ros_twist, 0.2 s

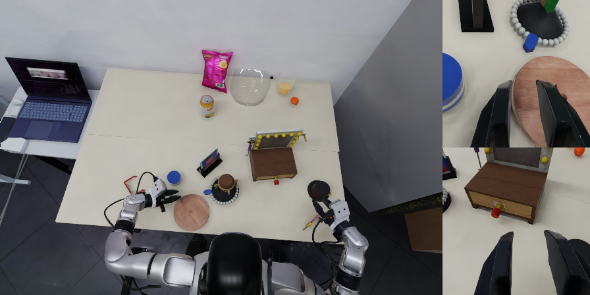R 243 -297 174, 80 43 -42, 48 -88 1, 27. L 248 219 70, 35 -81 -47, -82 -51 27, 21. Camera 56 42 1001, 40 2 -92, 7 -100 1

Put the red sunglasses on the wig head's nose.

right_twist: {linear: {x: 0.000, y: 0.000, z: 0.000}, angular: {x: 0.00, y: 0.00, z: 0.00}}
right_gripper: {position: 0.028}
left_twist: {linear: {x: 0.000, y: 0.114, z: 0.000}, angular: {x: 0.47, y: 0.17, z: 0.02}}
left_gripper: {position: 0.021}
